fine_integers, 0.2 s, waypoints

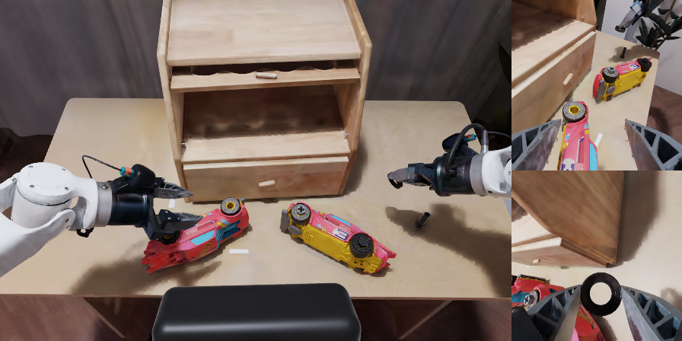R 459 -320 161, 43 61 -66, 19 -78 -60, 37. L 379 112 199, 25 -81 -53, -91 -39 17, 58. Camera -4 2 853, 58 -2 -81, -2 -100 1
45904,-31952,16138,-23806,-365,-6339,3678,37860,11227,19935,19672,-11691,9471,5835

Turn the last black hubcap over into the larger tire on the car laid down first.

43904,-27215,18484,-21708,955,-5647,0,37991,8832,21405,17876,-10586,10171,5866
